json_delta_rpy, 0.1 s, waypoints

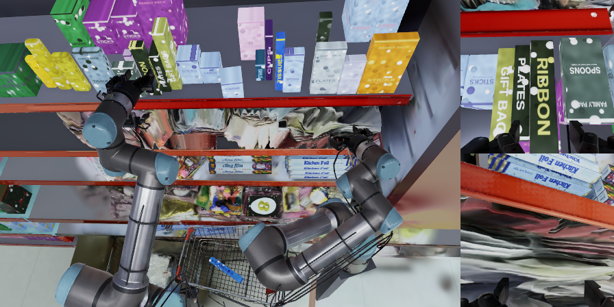R 374 -445 421, 85 -1 -53, 2 100 0, 88. L 571 203 809, 87 -35 -34, 37 93 0, 63. Camera -240 79 1556, 51 -6 -86, -29 -95 -10

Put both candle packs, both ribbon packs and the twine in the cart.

{"left": {"position": {"x": 18.5, "y": -7.0, "z": 18.0}, "rotation": {"roll": 0.5, "pitch": 0.7, "yaw": 0.0}}}
